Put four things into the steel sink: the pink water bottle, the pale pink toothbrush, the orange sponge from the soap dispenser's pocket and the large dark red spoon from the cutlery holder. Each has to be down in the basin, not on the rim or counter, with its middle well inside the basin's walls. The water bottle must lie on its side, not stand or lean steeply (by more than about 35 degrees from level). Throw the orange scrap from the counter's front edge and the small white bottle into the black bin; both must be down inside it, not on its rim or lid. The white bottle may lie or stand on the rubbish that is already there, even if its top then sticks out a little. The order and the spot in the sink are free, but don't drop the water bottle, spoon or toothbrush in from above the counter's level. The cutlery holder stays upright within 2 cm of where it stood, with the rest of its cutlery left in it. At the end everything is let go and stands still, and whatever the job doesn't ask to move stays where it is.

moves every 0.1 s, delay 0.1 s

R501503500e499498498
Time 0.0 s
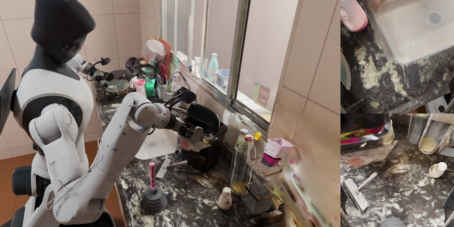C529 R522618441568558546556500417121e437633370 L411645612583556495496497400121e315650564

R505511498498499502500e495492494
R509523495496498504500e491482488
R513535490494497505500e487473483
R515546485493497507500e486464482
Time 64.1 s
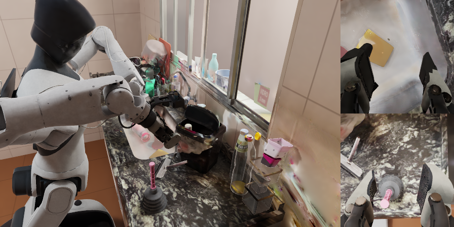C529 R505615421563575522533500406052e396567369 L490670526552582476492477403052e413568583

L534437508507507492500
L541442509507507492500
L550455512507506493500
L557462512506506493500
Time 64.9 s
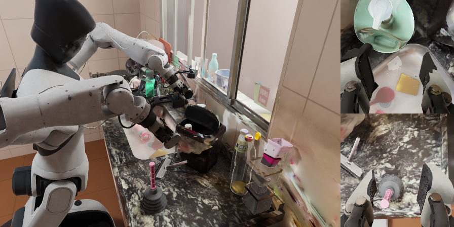C529 R505615421563575522533500406052e396567369 L528635534561576478469498405052e417563572

L519496504
L506499500
hold
hold
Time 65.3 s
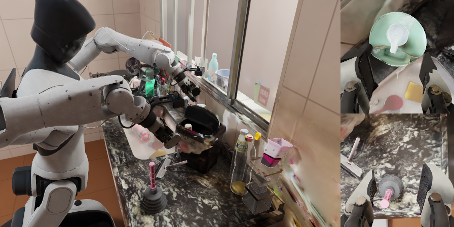C529 R505615421563575522533500406052e396567369 L536633536563575479468500405052e422568569

hold
L507508497
L513516495
L517522494
L518523494
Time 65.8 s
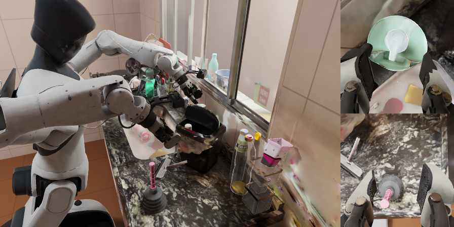C529 R505615421563575522533500406052e396567369 L539637534562575479468500405052e425572567

L516521496
L513519497
L508510499500500500460
L503504500500500500460
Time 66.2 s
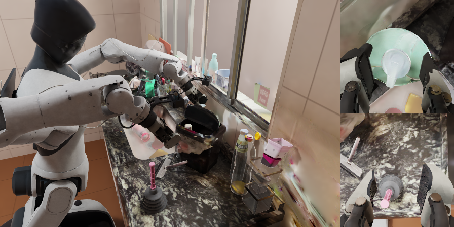C529 R505615421563575522533500406052e396567369 L545645532562575478468500405046e430579562

L501500502501499499460
L500500501501499500465
L500500501500500500465
L500500501500500500465
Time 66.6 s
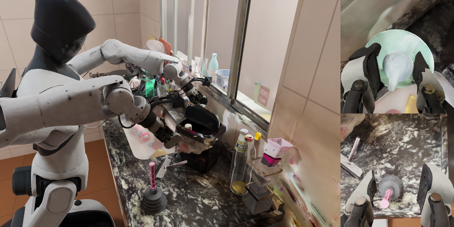C529 R505615421563575522533500406052e396567369 L546645532563575479468500405035e430580561

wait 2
L500496500
L500492499500498500490
L501493495500493500490
L503494492500489499490
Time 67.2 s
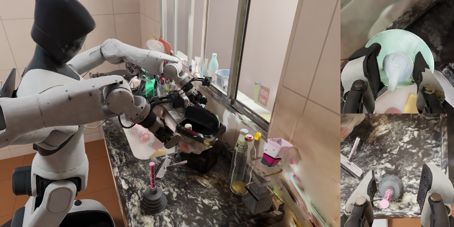C529 R505615421563575522533500406052e396567369 L545645532563576482471501404035e430580560

L503495487499488499490
L503495487499488499490
L503495487499488499490
L504495487500488499490
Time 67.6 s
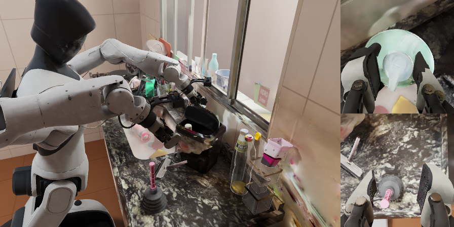C529 R505615421563575522533500406052e396567369 L546645530565576494490501400035e431579556

L504495487500488499490
L504496488499488499490
L503499491499492499490
L502500494499495499490
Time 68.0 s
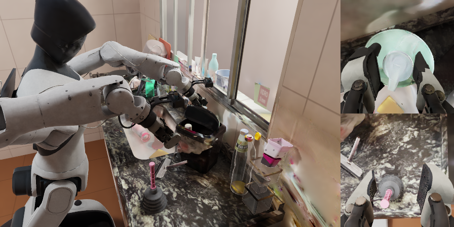C529 R505615421563575522533500406052e396567369 L547645526565576505507501400035e432580550

L502501498
L502502498
L501501498
hold
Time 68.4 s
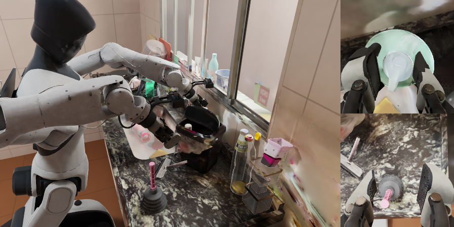C529 R505615421563575522533500406052e396567369 L547645525566575508511500401035e433581548

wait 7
L500500500500500500517
L500500500500500500517
L500500500500500500514
hold
